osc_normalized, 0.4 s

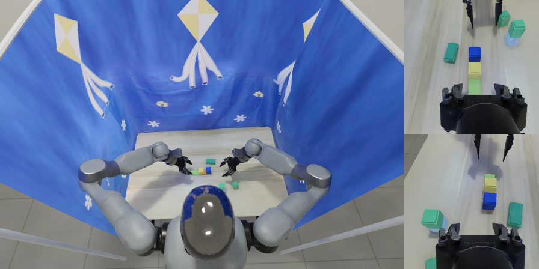R 428 -127 72, -9 55 -83, 99 15 -1, 65. L 445 56 84, 1 -56 -83, -100 -3 0, 65. Camera -115 21 1384, 53 -2 -85, -3 -100 1

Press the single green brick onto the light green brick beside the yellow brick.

[-0.127, -0.258, 0.010, 0.001, -0.001, 0.165, -0.29, -0.056, 0.222, 0.104, 0.001, 0.000, 0.001, -0.29]
